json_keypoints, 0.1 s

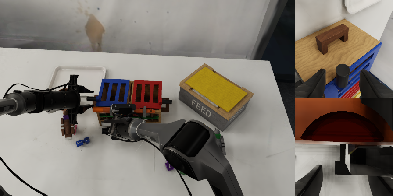R 332 39 20, 44 0 -90, 4 -100 2, 56. L 401 184 124, 60 -48 -64, 74 3 67, 41. Camera -152 -69 821, 63 5 -77, 8 -100 0
{"right": {"points": [279.1, 39.0, 127.4, 330.9, 77.1, 19.1, 333.8, 0.8, 20.6]}, "left": {"points": [328.3, 241.5, 200.6, 423.3, 185.0, 144.7, 378.0, 183.2, 103.2]}}

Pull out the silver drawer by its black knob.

{"right": {"points": [282.9, 38.0, 127.6, 337.2, 58.1, 20.9, 338.7, 21.4, 21.0]}, "left": {"points": [333.3, 237.7, 195.6, 428.1, 181.8, 139.1, 384.0, 180.6, 98.3]}}
